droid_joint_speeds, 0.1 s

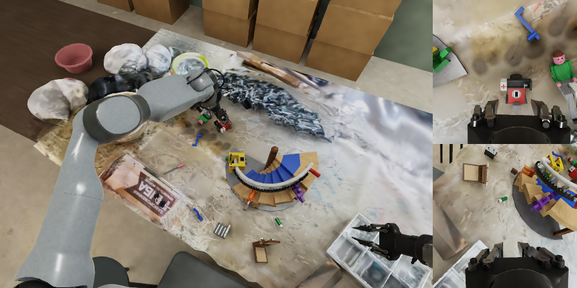R joints 87 29 -146 88 40 36 -49, 473 -330 168, 17 55 -82, 86 33 40, 28. L joints 139 70 -64 -45 68 -41 -23, 739 227 85, 29 -16 -94, 46 89 0, 59. Camera 135 -39 949, 47 23 -85, 44 -90 0

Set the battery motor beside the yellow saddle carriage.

[-0.15, -0.15, 0.38, -0.13, 0.01, -0.04, -0.57, 0.68, -0.08, 0.12, 0.41, -0.02, -0.38, 0.16, -0.06, 0.33]
